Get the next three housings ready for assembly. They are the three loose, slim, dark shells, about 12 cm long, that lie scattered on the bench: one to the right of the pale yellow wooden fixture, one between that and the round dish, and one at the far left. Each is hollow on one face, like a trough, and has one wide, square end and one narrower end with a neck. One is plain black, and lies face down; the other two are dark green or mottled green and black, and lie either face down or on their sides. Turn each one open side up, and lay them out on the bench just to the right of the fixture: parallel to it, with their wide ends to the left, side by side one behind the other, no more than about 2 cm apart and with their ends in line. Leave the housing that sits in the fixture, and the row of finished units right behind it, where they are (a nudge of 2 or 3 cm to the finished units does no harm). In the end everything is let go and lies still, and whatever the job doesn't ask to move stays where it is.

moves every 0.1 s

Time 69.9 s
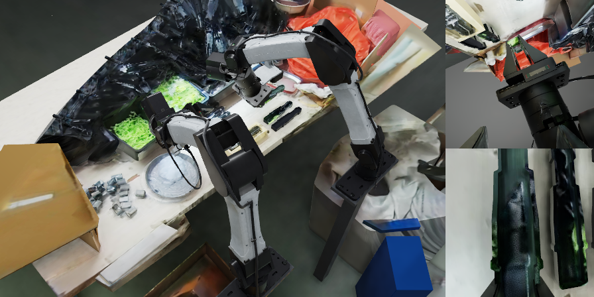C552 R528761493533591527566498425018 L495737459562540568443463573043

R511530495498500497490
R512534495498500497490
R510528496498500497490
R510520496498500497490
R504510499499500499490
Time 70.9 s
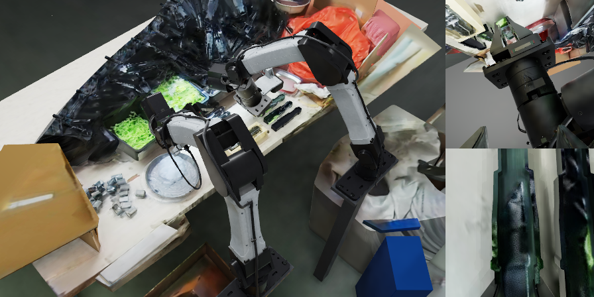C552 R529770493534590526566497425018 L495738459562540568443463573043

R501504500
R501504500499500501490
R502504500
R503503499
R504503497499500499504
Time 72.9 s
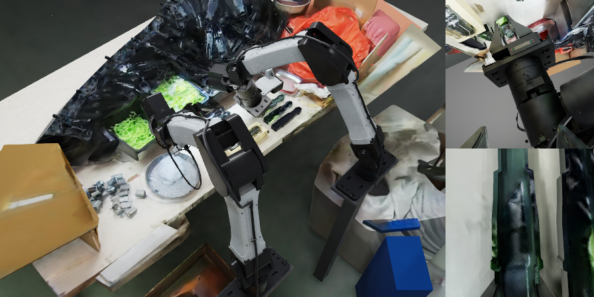C552 R529771493533591527566498425018 L495738459562540568443463573043

R501503500500501499516
R501503500500501499516
R500503500500501500512
R498503501
R498503501
R498503501
R495492503502500504500
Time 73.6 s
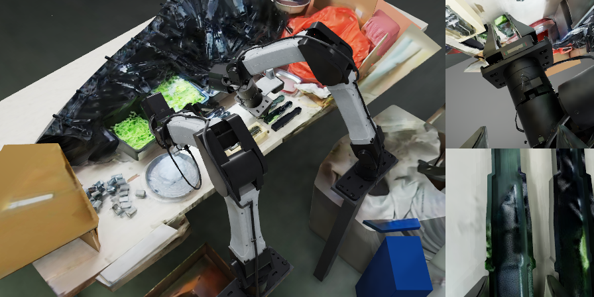C552 R530770492534590526566497425033 L495738459562540568443463573043

R492481504504500507500
R490471505505501510500
R488460507507501513500
R489456508507500511500
R493458507506500506500
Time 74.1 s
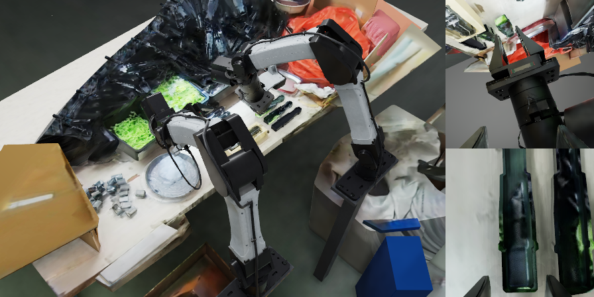C552 R529764492527592527566503425033 L495738459562540568443463573043

R495462504503500500500
R493461503501500497500
R487460503502500499517
R485466502502500498517
R487476502502501500509
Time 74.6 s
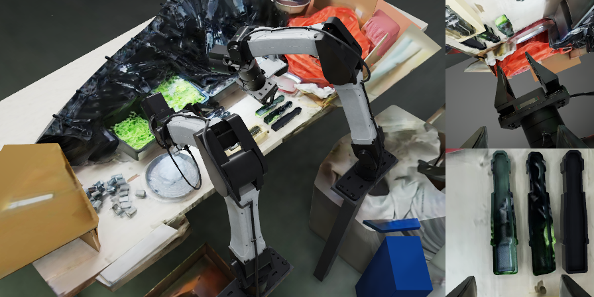C552 R530752491535591523566494425050 L495738459562540568443463573043

R486482503504501502500
R488486503504501503500
R489488504505500503500
R490490503504500502500
R490491503504500502500
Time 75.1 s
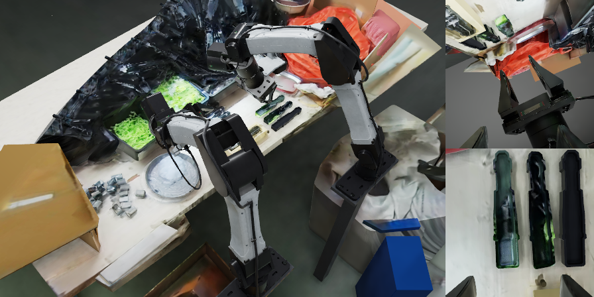C552 R530751490535591523566493425050 L495738459562540568443463573043

R490491503504500502500
R490491504505500503500
R493492503504500502500
R496494504503500501500
R498495504
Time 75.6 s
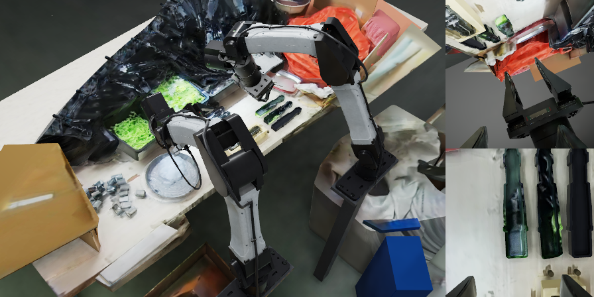C552 R527749491532591525566497425050 L495738459562540568443463573043

R500498503
R501500502
hold
hold
hold
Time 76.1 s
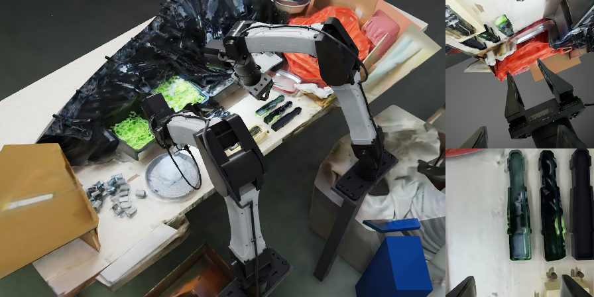C552 R527748491533591526566498425050 L495738459562540568443463573043

hold
hold
hold
hold
hold
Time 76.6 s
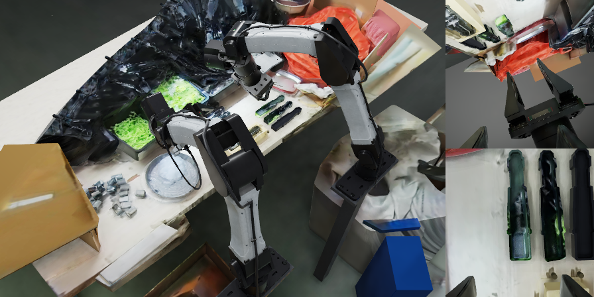C552 R527748491533591526566498425050 L495738459562540568443463573043

hold
hold
hold
hold
hold
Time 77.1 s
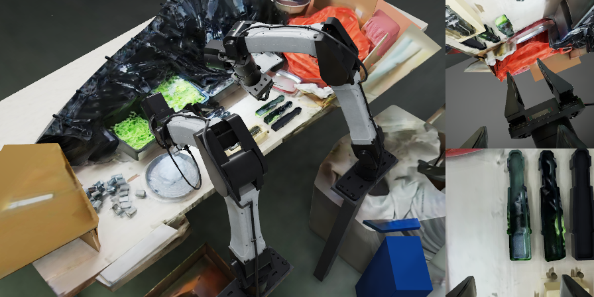C552 R527748491533591526566498425050 L495738459562540568443463573043

done
